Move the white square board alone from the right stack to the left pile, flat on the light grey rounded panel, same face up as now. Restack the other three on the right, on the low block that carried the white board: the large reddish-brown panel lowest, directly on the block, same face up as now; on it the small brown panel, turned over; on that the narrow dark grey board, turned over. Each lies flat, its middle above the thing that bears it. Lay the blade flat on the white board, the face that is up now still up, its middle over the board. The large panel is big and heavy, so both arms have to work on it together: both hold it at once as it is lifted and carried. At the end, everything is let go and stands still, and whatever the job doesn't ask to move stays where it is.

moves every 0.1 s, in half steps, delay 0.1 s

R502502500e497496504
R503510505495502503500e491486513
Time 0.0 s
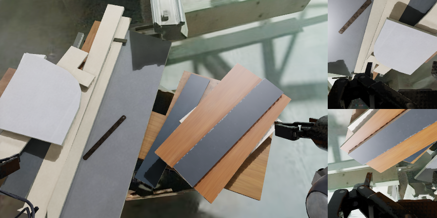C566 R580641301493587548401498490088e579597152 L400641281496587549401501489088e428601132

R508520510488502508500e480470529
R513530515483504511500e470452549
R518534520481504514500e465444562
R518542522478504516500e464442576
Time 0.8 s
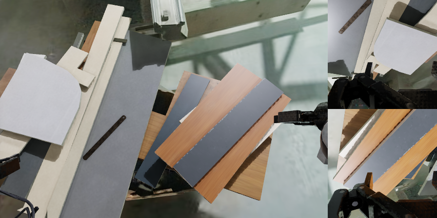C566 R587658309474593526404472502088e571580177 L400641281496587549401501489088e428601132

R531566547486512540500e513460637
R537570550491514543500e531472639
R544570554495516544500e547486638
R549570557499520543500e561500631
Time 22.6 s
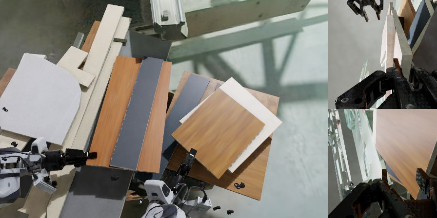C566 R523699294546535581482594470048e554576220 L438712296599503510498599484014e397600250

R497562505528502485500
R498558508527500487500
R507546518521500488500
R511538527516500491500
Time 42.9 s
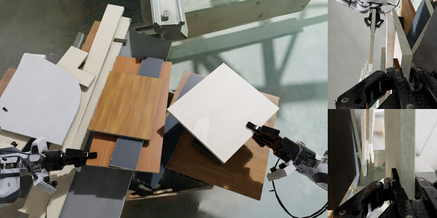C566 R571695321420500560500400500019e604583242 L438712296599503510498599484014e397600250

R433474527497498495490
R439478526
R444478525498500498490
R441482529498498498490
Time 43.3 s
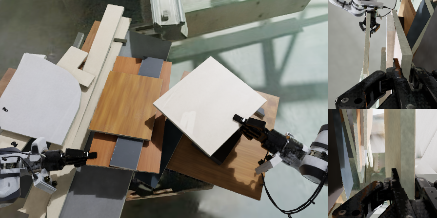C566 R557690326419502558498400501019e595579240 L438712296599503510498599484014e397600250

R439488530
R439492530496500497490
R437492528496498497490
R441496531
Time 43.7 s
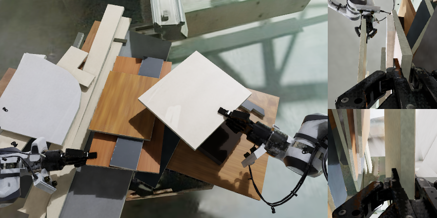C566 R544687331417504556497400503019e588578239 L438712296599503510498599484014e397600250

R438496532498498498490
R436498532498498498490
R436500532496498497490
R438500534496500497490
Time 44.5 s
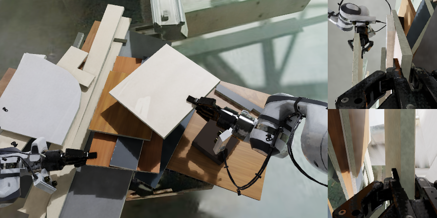C566 R517685341415509552494400506019e581579243 L438712296599503510498599484014e397600250

R436500534497498495490
R436498534
R436500532496500497490
R434498531496498497490
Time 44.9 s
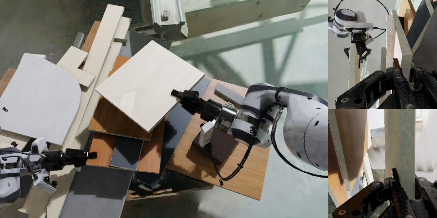C566 R503684347414511551492401507019e579581248 L438712296599503510498599484014e397600250

R434500533
R434498535498498498490
R434500531497498495490
R435500529497498495490
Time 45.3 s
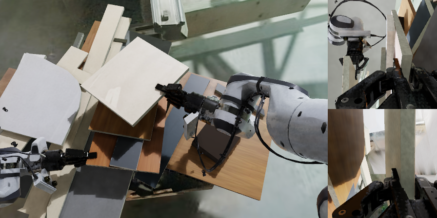C566 R489684352413513548490401509019e576584253 L438712296599503510498599484014e397600250

R432500525497498495490
R430502520
R432508513497498495490
R431508508
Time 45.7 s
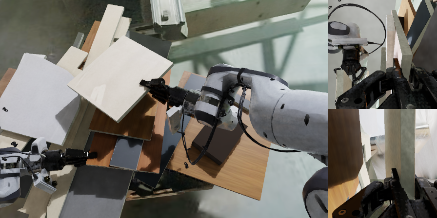C566 R475684355413516546488401510019e573587258 L438712296599503510498599484014e397600250

R429508506497498495490
R427508507497498495490
R427510505497498495490
R429508508497498495490
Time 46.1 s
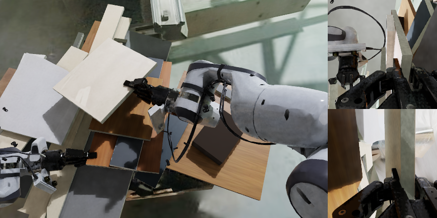C566 R460685355412518543485402512019e568592263 L438712296599503510498599484014e397600250

R429510506497498495490
R429510506497498495490
R427508505497498495490
R428510504497496495490
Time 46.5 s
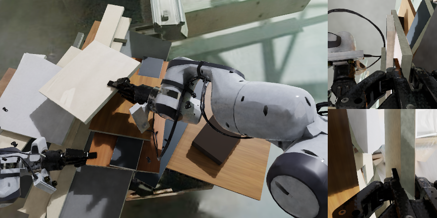C566 R446686355411521541483402514019e562597268 L438712296599503510498599484014e397600250

R429510506497498495490
R427510505497498495490
R427512505497498493490
R428510504497496493490
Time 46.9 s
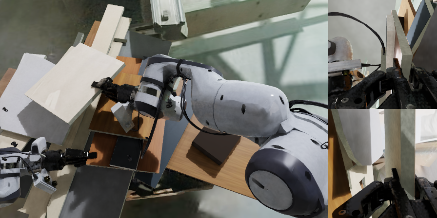C566 R431687355411524538481403515019e554604272 L438712296599503510498599484014e397600250

R430510504497496495490
R429510506497498495490
R427510505497498495490
R426510503497498493490
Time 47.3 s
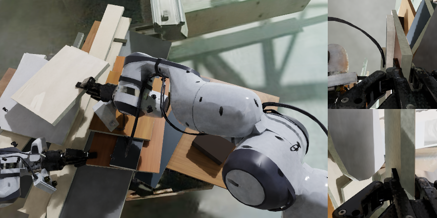C566 R416688355410526535479404516019e545612274 L438712296599503510498599484014e397600250

R428510504497496493490
R429510506497498493490
R429512506497498495490
R429512506497498495490
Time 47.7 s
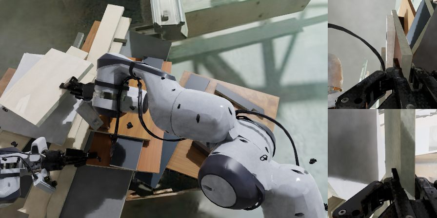C566 R402690355409529531476405518019e534622273 L438712296599503510498599484014e397600250

R433512507
R437514507499500494490
R447520508
R458528508499500496490
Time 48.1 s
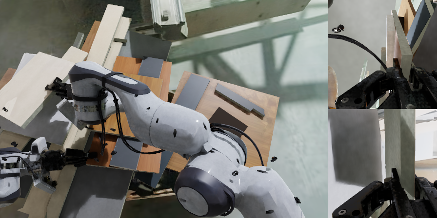C566 R388693354409532528473406519019e524633270 L438712296599503510498599484014e397600250

R478538508497502493515
R492542509498502491515
R504542503493504484526
R511554498489504475519
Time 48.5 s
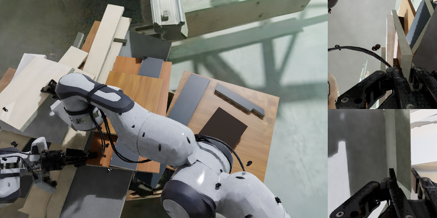C566 R385699355410535526470407521031e518640266 L438712296599503510498599484014e397600250

R513554495486502469520
R515548497486502469511
R519542498488502471510
R523538499491504476500
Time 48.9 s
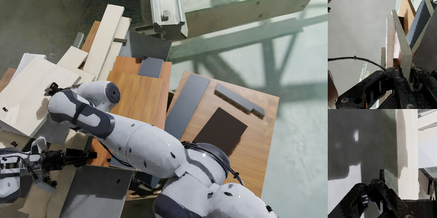C566 R388710352420557519450420532056e515639262 L438712296599503510498599484014e397600250

R528518493495504483500
R533504490498502489500
R533480486
R531464488
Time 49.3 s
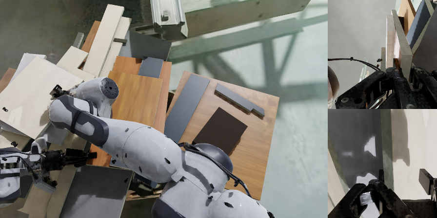C566 R394712349426565516443426537056e515632260 L438712296599503510498599484014e397600250

R522452492506504499500
R520462494504504499500
R513480499
R510488502
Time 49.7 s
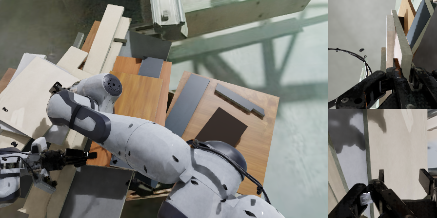C566 R397701347425564517444425537056e518622259 L438712296599503510498599484014e397600250

R507500504
R505506505
R503508507
R503508507
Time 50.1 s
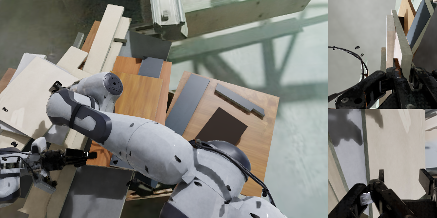C566 R397700347425564517444425537056e519620258 L438712296599503510498599484014e397600250

R503508507
R503508507
R503508507
R501508506
R499506504
hold
R501500504
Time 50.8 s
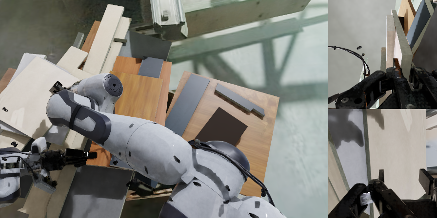C566 R398701347425564518444425536056e519621258 L438712296599503510498599484014e397600250

R501502504
hold
hold
R509502514502498498500e503502505
R537506546503494496500e516506524
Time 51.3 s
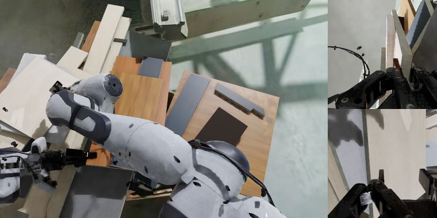C566 R398701348426564518444425535056e520621260 L438712296599503510498599484014e397600250

R580510590501490494500e537512548
R627514628501484494500e559516569
R665516642502480492500e578520579
R696518640500480492500e590524580
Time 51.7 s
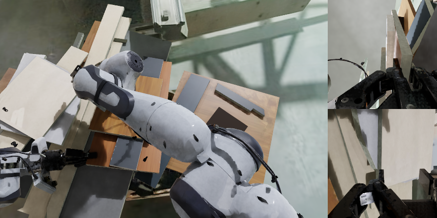C566 R424704373428568513437428528056e531624270 L438712296599503510498599484014e397600250

R725522628498480489500e601526574
R745522608498480491500e609526565
R751522582496482491500e611524554
R738518555493484493500e604522540
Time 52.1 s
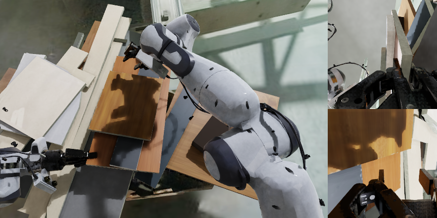C566 R476709397432573502429433520056e552628284 L438712296599503510498599484014e397600250

R704516532493488493500e588522528
R652512515495490495500e566516518
R583508503498494498500e537508508
R522504501e510504502
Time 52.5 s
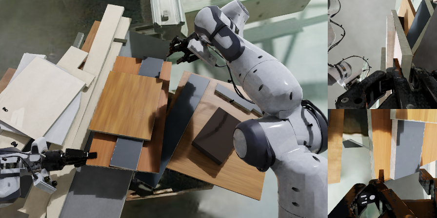C566 R512711401434575494425436518056e567631289 L438712296599503510498599484014e397600250

R496504499
R494502501
hold
hold
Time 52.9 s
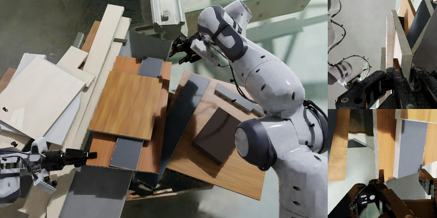C566 R511711401434575494425436518056e568631289 L438712296599503510498599484014e397600250

hold
hold
R500508500500502502500
R498514500501502506500
R494532499501502515495
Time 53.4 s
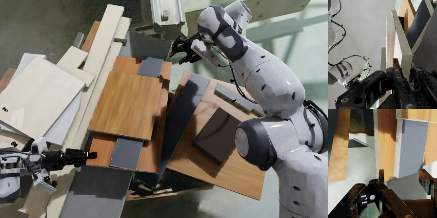C566 R511712401433574495426435518056e569632289 L438712296599503510498599484014e397600250

R494544499503502523495
R490556500503504527500
R484556499503506527500
R473548501504504519500
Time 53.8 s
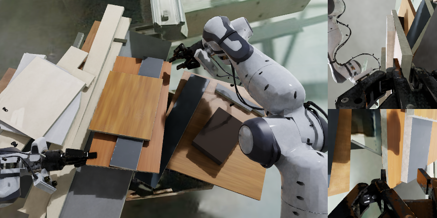C566 R509723400421562497439423519051e571638290 L438712296599503510498599484014e397600250

R467542501503502513500
R467528503503502507500
R471522504
R481510502
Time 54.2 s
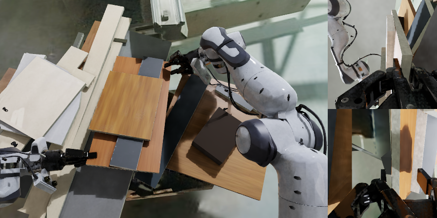C566 R502731400418557499444419519051e571644291 L438712296599503510498599484014e397600250

R489504502
R497502504500500502460
R495504503500500502460
R496502501500500502460
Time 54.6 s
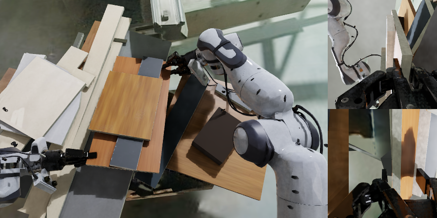C566 R501731400418557499444419519038e570645292 L438712296599503510498599484014e397600250

R498500502500500500462
R498500500500500500467
R498500500500500500467
R498500500500500500467
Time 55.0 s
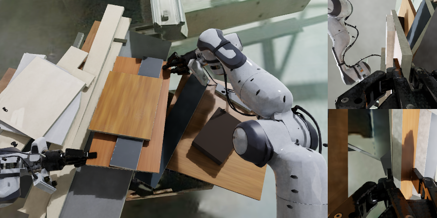C566 R501731400418557499444419519033e570645292 L438712296599503510498599484014e397600250

hold
R498494500 L500498498
R500486500502500498490 L500496498502500500490
R502474500 L503492496504500499490
R502466500504500499490 L503490496
R504462503 L504492499504500499490
R501468506505500503470 L502496502
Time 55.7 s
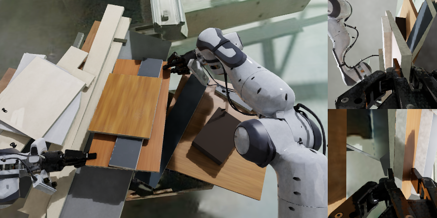C566 R501729399419558500443420517031e570641291 L438710295599502510499599487014e397600250

R501472504504500503470 L502498502
R501470504504500503470 L502496502
R501464506 L504494503504500501490
R501462506505500503490 L504494503
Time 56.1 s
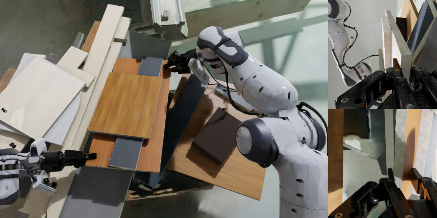C566 R502726399419558501443420516031e571639291 L438709295600502510499599488014e397599249

R501466504 L504498501
R501472504
R499476506
R499478506 L501500504
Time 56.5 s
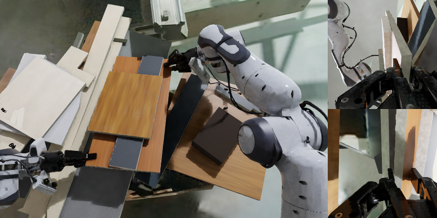C566 R502725399419558502443420515031e571636290 L439709295600502510500599489014e398599249

R499478506 L501500504
R499478506 L501500504
R499478506 L501502504
R499478506 L501502504
R499482504
R500490502
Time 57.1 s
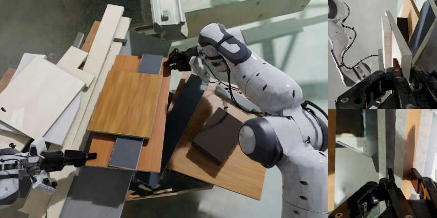C566 R502723400418557502443419515030e571636290 L439708295600502510499599489014e398599249

hold
hold
hold
hold
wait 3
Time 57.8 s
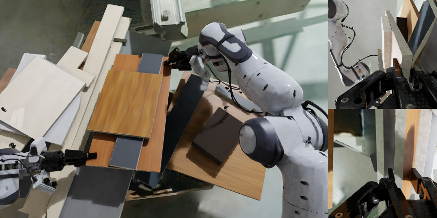C566 R502722400418557502444419515030e572635290 L439709295599502510499599489014e398598249

hold
R505496497502500502490 L507502497504500503490
R511492496504500503490 L513504495505500505490
R526484491507500504490 L531504488507502507490
R537478489510500502490 L542504484507502507490
R548476483510500502490 L555508479509502508490
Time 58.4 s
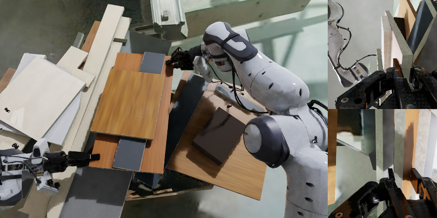C566 R507719399416555505446417511030e575631289 L444710294599506509495600493014e401596248

R553478480510500502490 L563510474511502506490
R553486478507500504490 L565510473509502508490
R553490480505500503490 L564508474505502507490
R551496482 L564504474502502509490
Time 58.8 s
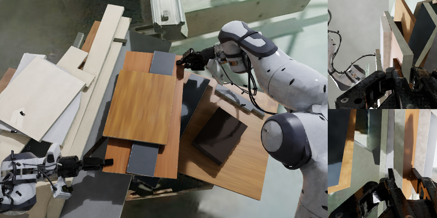C566 R517715396415553507448415506030e581623286 L455711290599508510492600498015e405593246

R549496481501500504490 L565504473502502509490
R549498479 L565504471500502510490
R551498480501500506490 L567504471500502510490
R551496480 L567508473500504510490
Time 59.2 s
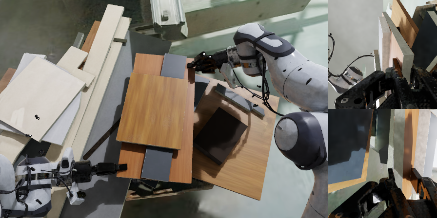C566 R530716392414550507450414504030e588620284 L469712284598514510486599499016e412589243

R551496480501500504490 L567508473500504508490
R547496479499500504490 L565508471500504508490
R545496479499500506490 L566506469500502508490
R547496479499500506490 L565504471500502510490
